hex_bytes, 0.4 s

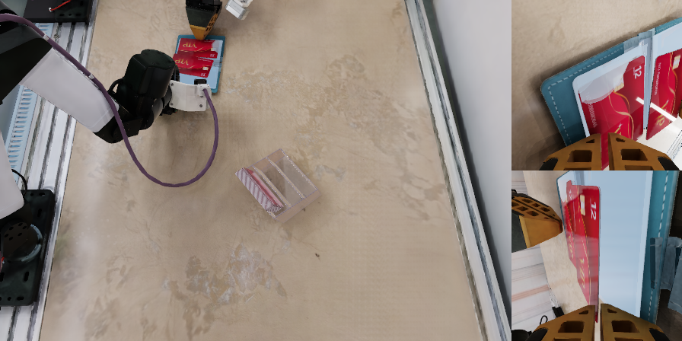R -166 723 575, 14 51 85, -11 86 -50, 1. L -114 731 689, -17 75 -64, -19 -66 -72, 0. Camera 753, 1 90 44, 100 -1 0

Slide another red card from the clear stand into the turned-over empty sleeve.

81E8138097F178D7BAFFF8008008007FE801800FFF
